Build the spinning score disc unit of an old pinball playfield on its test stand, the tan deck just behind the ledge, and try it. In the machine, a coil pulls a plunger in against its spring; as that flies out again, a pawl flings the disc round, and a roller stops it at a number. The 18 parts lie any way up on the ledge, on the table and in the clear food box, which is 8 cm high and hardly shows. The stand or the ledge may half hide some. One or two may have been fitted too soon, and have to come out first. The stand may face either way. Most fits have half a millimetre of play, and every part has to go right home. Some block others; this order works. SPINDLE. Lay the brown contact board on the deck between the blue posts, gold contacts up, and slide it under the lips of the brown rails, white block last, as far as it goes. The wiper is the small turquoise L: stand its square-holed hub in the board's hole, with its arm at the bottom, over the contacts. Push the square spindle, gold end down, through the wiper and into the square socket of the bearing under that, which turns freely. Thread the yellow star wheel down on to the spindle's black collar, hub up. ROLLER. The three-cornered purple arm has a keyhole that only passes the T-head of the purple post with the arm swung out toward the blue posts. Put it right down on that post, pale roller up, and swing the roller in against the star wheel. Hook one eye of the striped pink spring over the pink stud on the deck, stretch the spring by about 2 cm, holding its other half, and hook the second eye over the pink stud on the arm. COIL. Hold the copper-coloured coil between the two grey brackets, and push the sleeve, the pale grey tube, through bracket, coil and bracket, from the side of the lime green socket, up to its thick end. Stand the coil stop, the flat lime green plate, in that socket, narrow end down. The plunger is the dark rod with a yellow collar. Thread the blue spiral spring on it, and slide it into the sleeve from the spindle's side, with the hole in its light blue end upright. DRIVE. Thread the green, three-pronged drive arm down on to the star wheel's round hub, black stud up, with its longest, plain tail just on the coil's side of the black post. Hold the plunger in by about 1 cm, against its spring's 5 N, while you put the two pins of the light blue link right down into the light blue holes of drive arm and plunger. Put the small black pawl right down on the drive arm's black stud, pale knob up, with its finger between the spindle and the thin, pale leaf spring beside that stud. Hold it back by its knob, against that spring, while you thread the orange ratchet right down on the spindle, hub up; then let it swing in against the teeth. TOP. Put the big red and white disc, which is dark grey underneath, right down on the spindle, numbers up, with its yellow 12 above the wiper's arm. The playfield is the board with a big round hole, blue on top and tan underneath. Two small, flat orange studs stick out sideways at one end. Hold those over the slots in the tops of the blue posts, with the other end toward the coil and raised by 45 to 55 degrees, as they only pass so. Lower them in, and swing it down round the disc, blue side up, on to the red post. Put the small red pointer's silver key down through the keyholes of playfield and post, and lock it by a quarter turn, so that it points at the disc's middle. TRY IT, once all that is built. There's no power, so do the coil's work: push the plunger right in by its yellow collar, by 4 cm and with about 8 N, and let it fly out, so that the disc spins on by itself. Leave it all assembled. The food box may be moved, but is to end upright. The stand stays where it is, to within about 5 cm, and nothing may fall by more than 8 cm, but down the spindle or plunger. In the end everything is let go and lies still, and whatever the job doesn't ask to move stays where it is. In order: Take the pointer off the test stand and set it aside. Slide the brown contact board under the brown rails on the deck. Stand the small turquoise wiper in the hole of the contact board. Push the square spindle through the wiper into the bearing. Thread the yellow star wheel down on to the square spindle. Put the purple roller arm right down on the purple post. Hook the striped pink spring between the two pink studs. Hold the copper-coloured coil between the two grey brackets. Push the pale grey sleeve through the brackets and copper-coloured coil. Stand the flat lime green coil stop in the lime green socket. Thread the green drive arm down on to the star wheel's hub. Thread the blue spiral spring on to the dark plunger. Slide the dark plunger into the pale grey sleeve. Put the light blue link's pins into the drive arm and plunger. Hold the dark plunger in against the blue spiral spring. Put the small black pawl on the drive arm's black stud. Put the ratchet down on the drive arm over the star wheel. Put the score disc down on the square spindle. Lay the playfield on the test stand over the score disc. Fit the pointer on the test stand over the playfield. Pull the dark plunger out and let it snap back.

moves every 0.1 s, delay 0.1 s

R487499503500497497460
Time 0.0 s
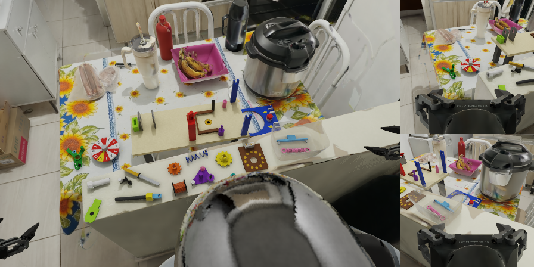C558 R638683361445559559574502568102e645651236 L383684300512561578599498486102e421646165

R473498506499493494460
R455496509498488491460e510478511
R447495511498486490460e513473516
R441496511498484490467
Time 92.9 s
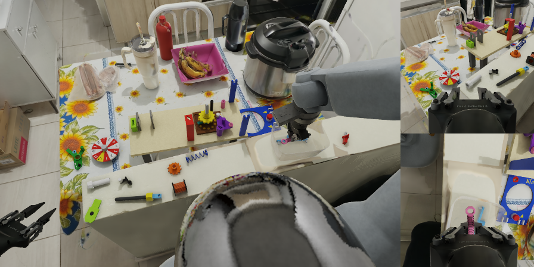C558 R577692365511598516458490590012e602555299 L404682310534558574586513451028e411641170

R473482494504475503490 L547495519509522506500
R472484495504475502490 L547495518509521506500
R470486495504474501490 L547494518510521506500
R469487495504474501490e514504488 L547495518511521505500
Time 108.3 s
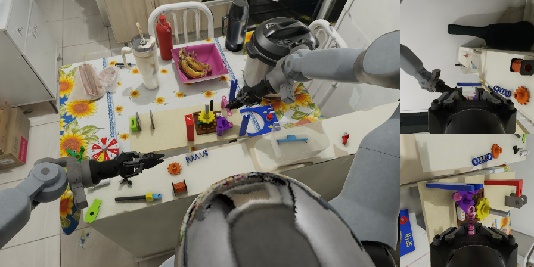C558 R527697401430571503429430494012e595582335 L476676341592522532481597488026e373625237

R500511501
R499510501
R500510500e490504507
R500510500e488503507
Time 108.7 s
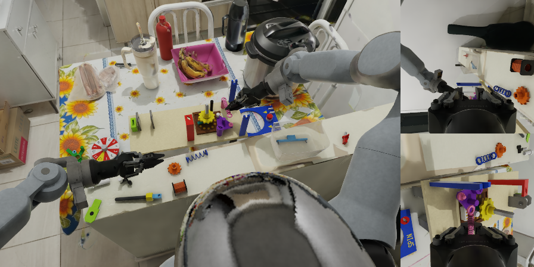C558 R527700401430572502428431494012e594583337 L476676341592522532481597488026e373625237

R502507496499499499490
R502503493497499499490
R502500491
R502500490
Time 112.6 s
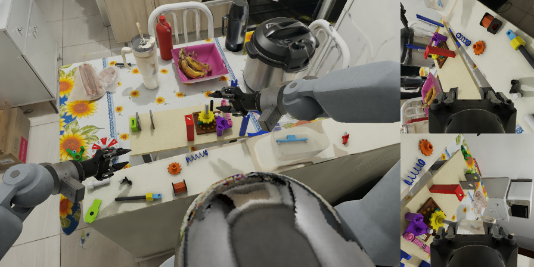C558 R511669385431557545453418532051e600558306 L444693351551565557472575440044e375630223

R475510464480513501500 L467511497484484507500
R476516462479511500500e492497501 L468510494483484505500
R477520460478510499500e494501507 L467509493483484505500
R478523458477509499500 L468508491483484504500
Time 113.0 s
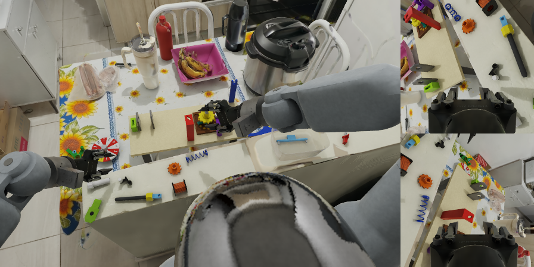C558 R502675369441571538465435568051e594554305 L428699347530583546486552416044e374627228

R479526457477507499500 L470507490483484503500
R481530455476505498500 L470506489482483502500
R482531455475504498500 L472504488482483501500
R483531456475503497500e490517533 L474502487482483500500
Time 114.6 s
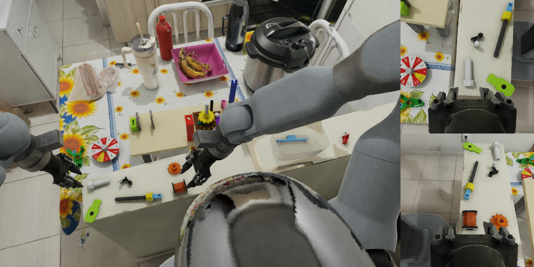C558 R489701332450585485471500596051e583569328 L408702333519598506532500405044e373617243

hold
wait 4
R493512498
R486525495
R487525493
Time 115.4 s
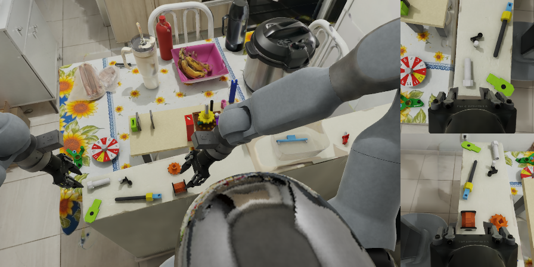C558 R487704332450586486471499596051e582570330 L408702333519598506532500405044e373617243

R490517494e497520517
R491511498e503519515
R492510497
R495507499500500500488
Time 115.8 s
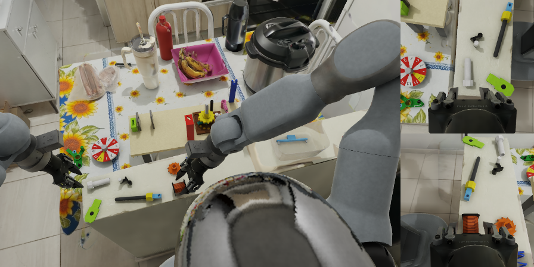C558 R483711330451586485471500596051e579577337 L408702333519598506532500405044e373617242

R497505499500500499488
R498502499500500500460e505508504
R499501499500500500460e507507504
R500500499499500500468
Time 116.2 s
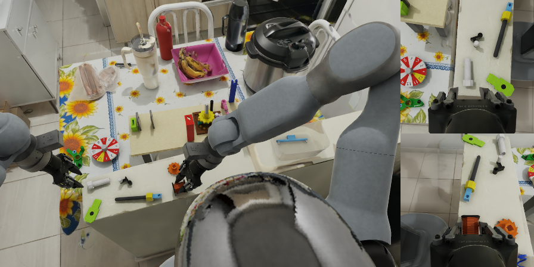C558 R482712330451586485471500596032e578579338 L408702333519598506532500405044e373617242

R500500499500500500469
R500500500500500500469
hold
R500494499
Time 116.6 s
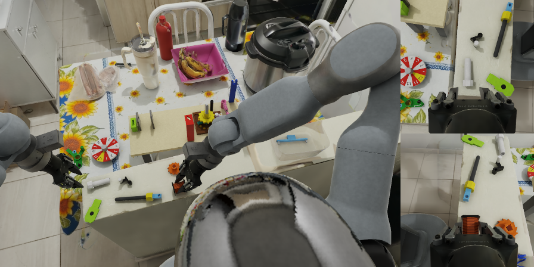C558 R482712330451586485471500596032e579579338 L408702333519598506532500405044e373617242

R500489499
R499473500
R500462500e521485483
R498472502e517491489
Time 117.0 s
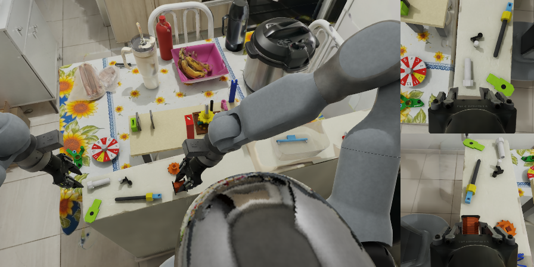C558 R483704330452586485471501596032e582577336 L408702333519598506532500405044e373617242

R498489501
hold
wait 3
L503514501
L505528502
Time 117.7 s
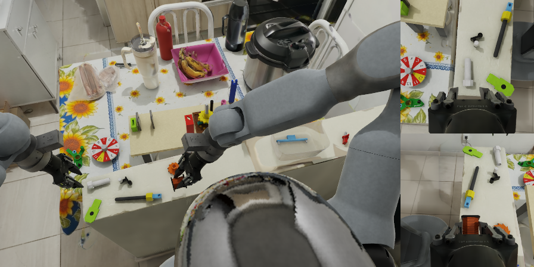C558 R482701330451586485471500596032e585575334 L408703334519598507532501405044e373617243

L505530498499500501500
L505521498
L505515498
L504514498
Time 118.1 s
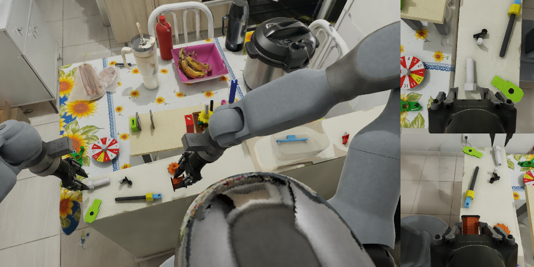C558 R482701330451586485471500596032e585575334 L410712335518598507532501405044e373618245

L503510498499500500488
L502506498499500500488e501494503
L501504498500500500460e501494501
L499501499500500500466
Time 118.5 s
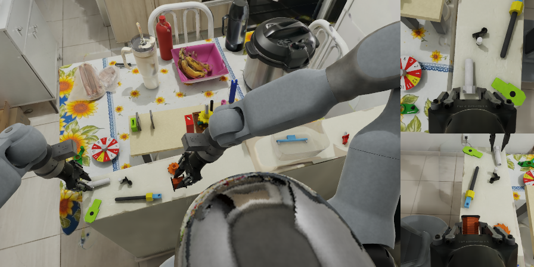C558 R482701330451586485471500596032e585575334 L410715334518598507532500405030e373617246

L501500499500500500477
L500500499500500500477
L500500499500500500477
L500495500
L500489500
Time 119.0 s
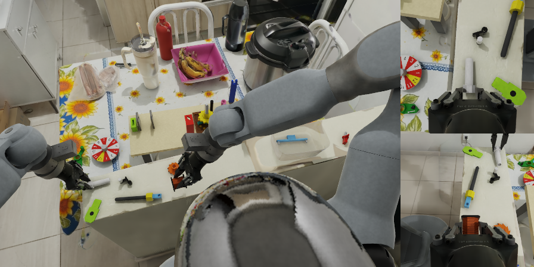C558 R482701330451586485471500596032e585575334 L410715334518598506532500405024e374616246

L500474500
L500463500
L500474503
L500492502
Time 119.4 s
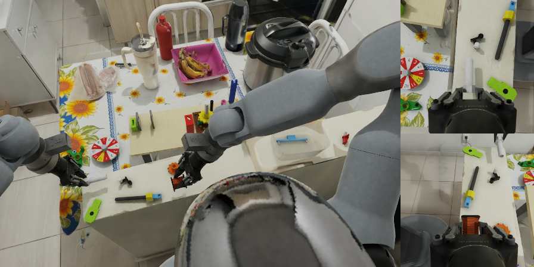C558 R482701330451586485471500596032e585575334 L410705334518598507532500405024e374615245

hold
hold
R494498512501501501490 L504500511499501499490
R488495524503501501490 L508500523
R480492540505502501490 L511498539501503499490
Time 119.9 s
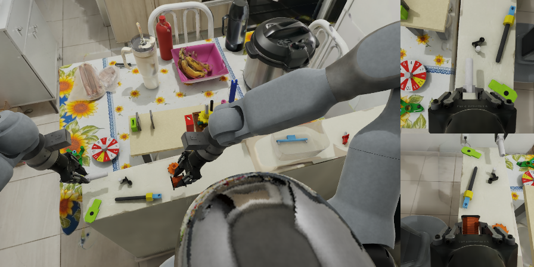C558 R481700334450586487472499596032e584576334 L412704339519598506531500405024e375612251

R475490548506502501490 L513499546501503499490
R473490553506502501490e489512512 L513499551500503499490e519479553
R473489553506502501490e490515514 L513499551500503498490e523482553
R472489552506503502490 L510499551500502499490
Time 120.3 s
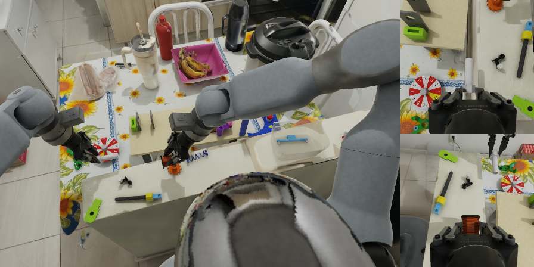C558 R472697350450586493474492596032e579577337 L418703355522597505526499403024e380607267

R473489553507503502490 L511500551500502499490
R474489552506502501490 L514498552500502498490
R474489553506502501490e485519514 L513498552501502498490
R473489554507503502490e487522515 L509499545
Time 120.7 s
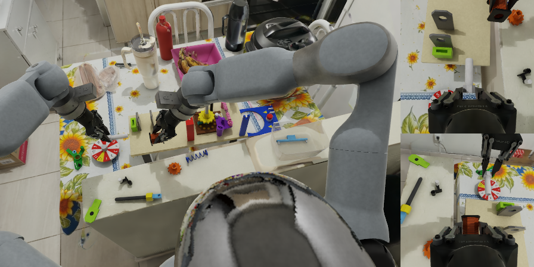C558 R462693370448585502477484596032e572581340 L424703375525597504521498402024e389605287

R472489552506503502490 L508499538501501499490
R476490545505502501490 L505499526
R480491539505502501490e485516509 L503499518e516499516
R487494527503501501490e493516508 L501499509e511496509
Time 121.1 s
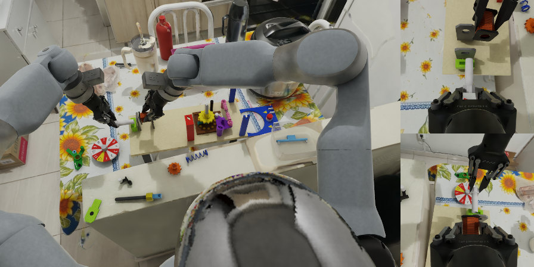C558 R452689388447584510481476595032e566587344 L427702388526596504519499402024e398607298

R489496517501501501490 L499500504
R493498509 L499499502
R496499503
hold
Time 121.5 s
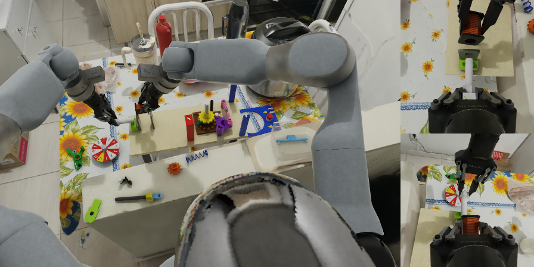C558 R449687394446584512482475595032e562590345 L427702389526596504520499402025e400606300

hold
R499503500502500494490
R499505500503499488490
R497504500502499491490
R498502503501500497490
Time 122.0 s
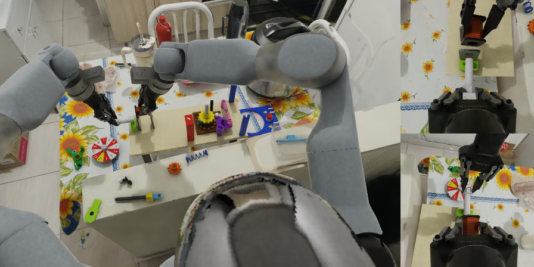C558 R449689393454588513479475594032e558589345 L427702389526596505520499402025e400606300

R501504503e502507504
R499504501e502508504
R498503500499500504490
R499502501499500507490
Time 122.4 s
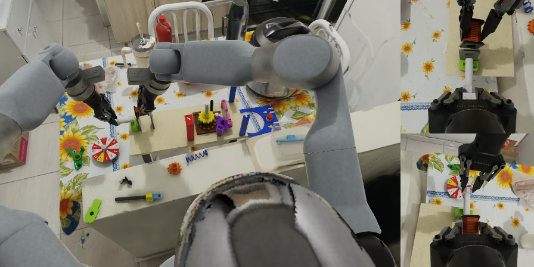C558 R448690393455588514479475594032e557591345 L427702390526596505520499402025e400606300

R501505500499500508490
R501506498498500508490
R500504497499500506490e517513506
R500505497e510511505
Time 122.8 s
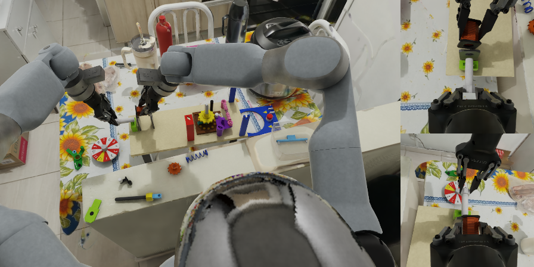C558 R449692394447584513482474595032e563594347 L427702390526596505520499402025e400606300

R499505497
R499506498
R499503499
R499504499
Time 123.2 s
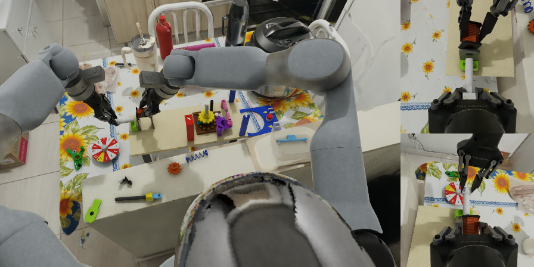C558 R449694394446583513482474595032e565597349 L427702390526596505520499402025e400606300

R499505499
R499506499
R499504499e503508503
R499504499e503509503
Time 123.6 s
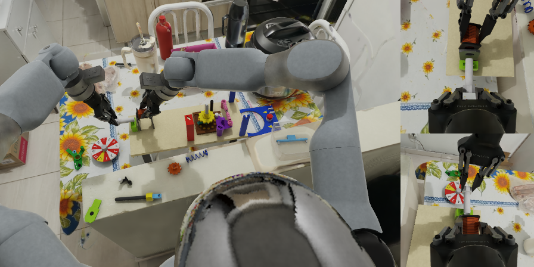C558 R449695394446583513482473595032e565598349 L427702390526596505520499402025e400606300

R500505499
R500506499
R500503500
R500503500
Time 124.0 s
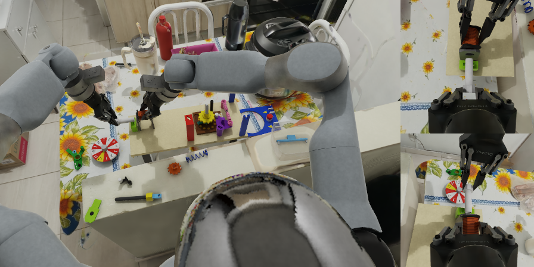C558 R449697394446583513482474595032e566600350 L427702390526596505520499402025e400606300

R500505500
R500506500
R500504500
R500504500
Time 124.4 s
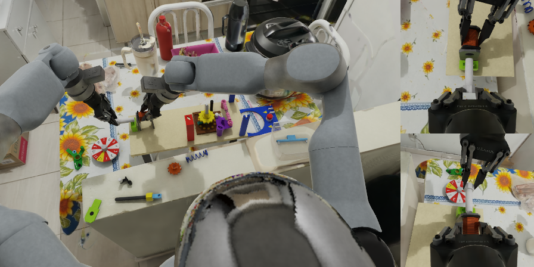C558 R449699394446583513482474595032e565601350 L427702390526596505520499402025e400606300

R499505500
R500507500
R499504500e502508502
R499502500e502506502
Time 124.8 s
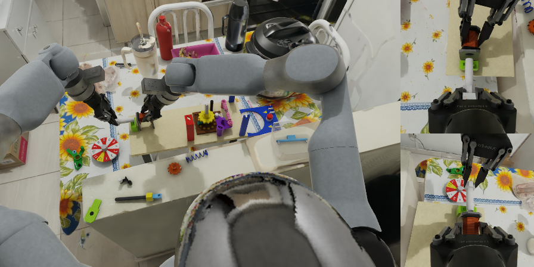C558 R449701394446583513482473595032e566602351 L427702390526596505520499402025e400606300

hold
hold
hold
hold
R500499501
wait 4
L502500501500501499490
L505500501
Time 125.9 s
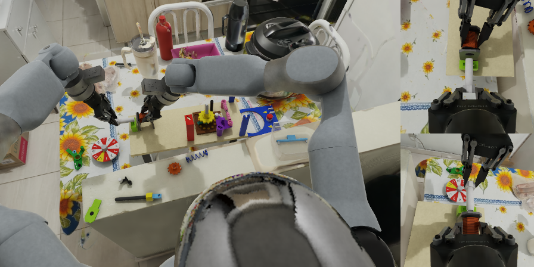C558 R449701394446583513482474595032e566604351 L428702390526596505519500402025e400606300

L507501500
L508501500
L509501500
L509502500
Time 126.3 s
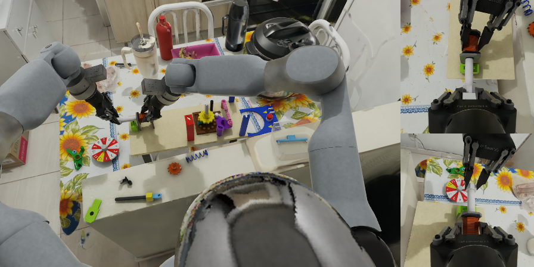C558 R449701394445583513482474595032e566604351 L430702391527596505519500402025e401605301

L509502500e506494503
L511501500e507493504
L508500501
L506500501
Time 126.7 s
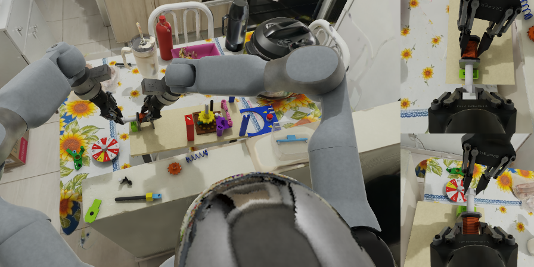C558 R449701394445583513482474595032e566604351 L433702391527596504519499402025e402604302

L508500501
L508500501
L508500501
L508500501
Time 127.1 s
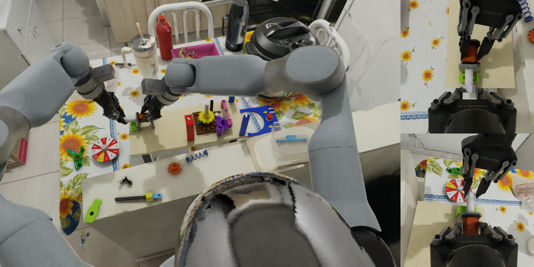C558 R449701394445583513482474595032e566604351 L435702391527596504519499402025e404603303

L509500501
L509500501e506495503
L508500501e506494503
L506500501
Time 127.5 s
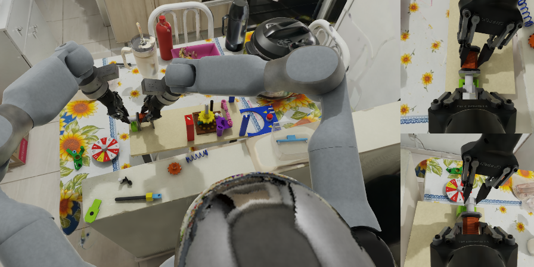C558 R449701394445583513482474595032e566604351 L438702392527596504519499402025e405603304

L507500501
L508500501
L508500501
L508500501
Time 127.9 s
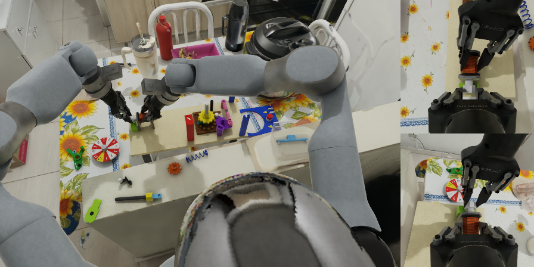C558 R449701394445583513482474595032e566604351 L441702392527596504519499402025e406602305

L509500501
L510500501
L510499501500501499490
L510498501
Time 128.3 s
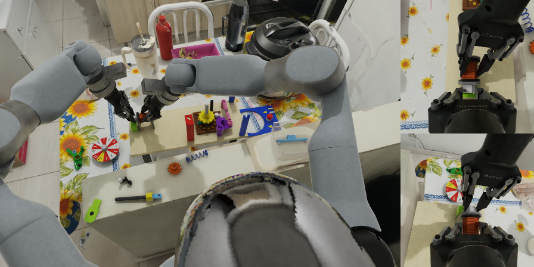C558 R449701394445583513482474595032e566604351 L443702393527596504519499402025e407602306

L505499500
L501500500500500500490
Le503496500
hold
hold
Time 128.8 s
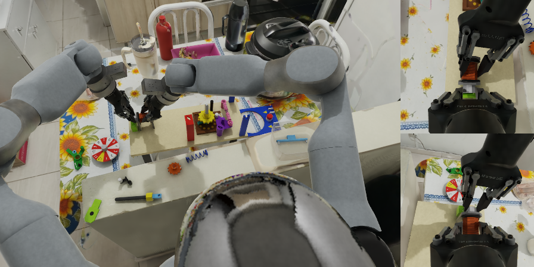C558 R449701394445583513482474595032e566604351 L443702393527596504519499402025e408601306

hold
hold
R500500500500500500521 L501500500500500499521
R500500500500500500521 L501500500500500499521
R500500500500500500519 L501500500500500500518
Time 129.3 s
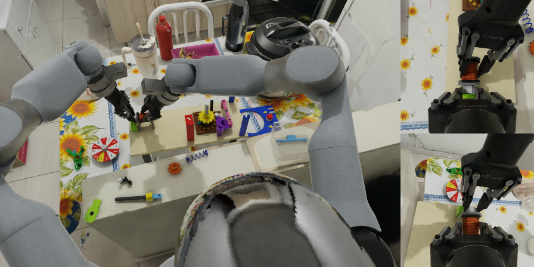C558 R449701394445583513482474595045e566604351 L444702393527596505519499402038e408601306

R500500500500500500507 L500501498500500500506
L500501498
hold
hold
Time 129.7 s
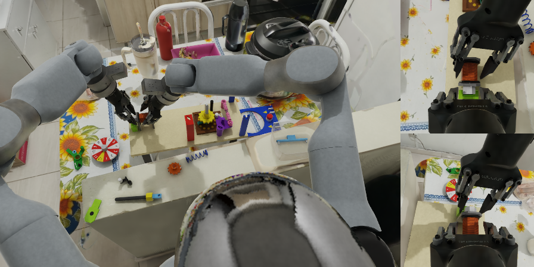C558 R449701394445583513482474595052e566603351 L444702393527596505519499402044e408601306

hold
R503494499 L498494500
R507488498 L496487499
R515475495 L491472500
R522467492 L487461500
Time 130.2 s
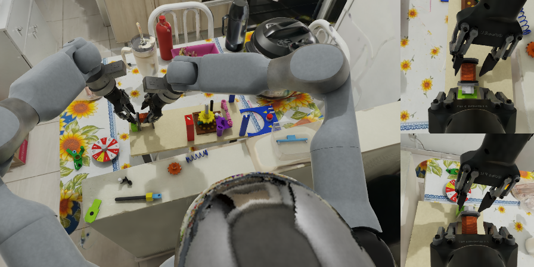C558 R452696393445583513482474595052e569601350 L443697391527596503518498402044e406598303

R515477495 L485475490503494500510
R505492497 L484496477506489499510
R500503496 L485513455507486497508
R500502498 L488515444508484496500
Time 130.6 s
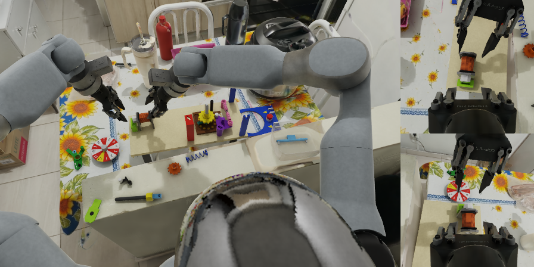C558 R455690393445583513482473595052e574597348 L436691385527595517533507406053e396596287

R500502498 L489514438508484494500
L491514438508484494500e457521417
Re495494498 L490514440509483493500e465531413
Re495494498 L490514440509484492500
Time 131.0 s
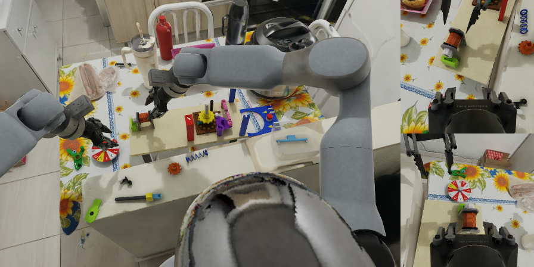C558 R455690392445583512482474595052e574596348 L429696363527589537558516420054e379606254

R500498502 L490514440508484491500
R500498501 L490513444511486488500
L501506467506492493500e508554436
L482507458506486494500e521527420
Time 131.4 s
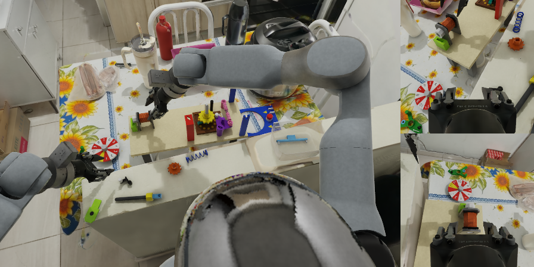C558 R455690392446583513482474595052e573595348 L429701345532580550571515431054e378628218

L469509445509480493500e538515394
L467514431510478490500e558507378
L477514435508482489500
L486511446509486487500
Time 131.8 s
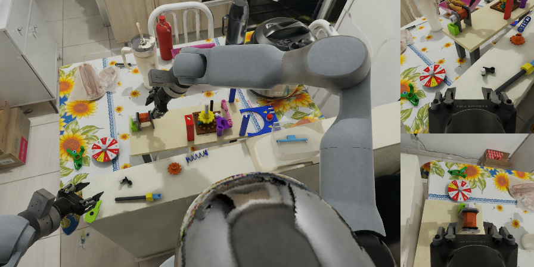C558 R456690392445583513482474595052e573595348 L419704324526568569588512454054e396634184

L483514444509486486500
L484514451508487488500
L484513459506489490500e559509466
L489509472504493493500e541514480
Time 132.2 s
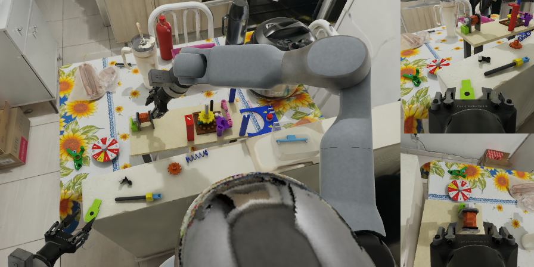C558 R456690392445583513482474595052e573595348 L415707306524555580595502469054e419634164

L489506483503495495500
L494504492501498498500
L496503496
L499501499
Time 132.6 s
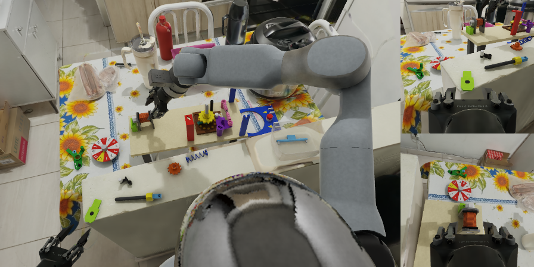C558 R456690392445583513482474595052e573595348 L413709300523551583597498474054e428637160

L499501499
L499501499
L499502499
L499501499
hold
L502509511
L506517523
L508515524
L506511516
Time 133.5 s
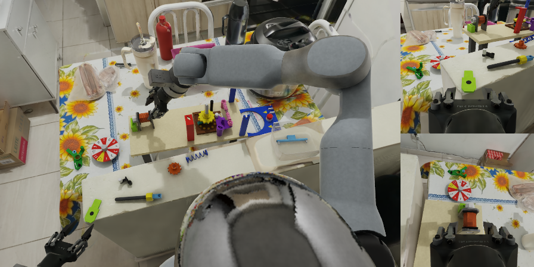C558 R456690392445583513482474595052e573595348 L414713305523551583597498475054e424640162

L504508512
L504507512
L502505508501500501487
L501503505501500501487
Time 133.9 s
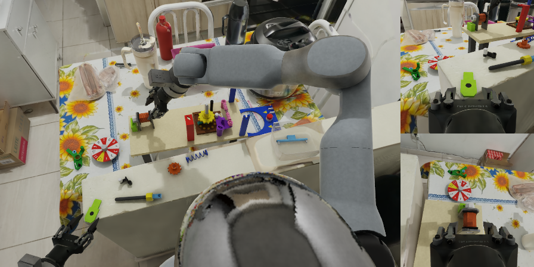C558 R456690392445583513482474595052e573595348 L415716310523551583597498475052e420644165

L500501502500500500460
L500501501499501500460
L500501500499501500467
L500501500500500500468
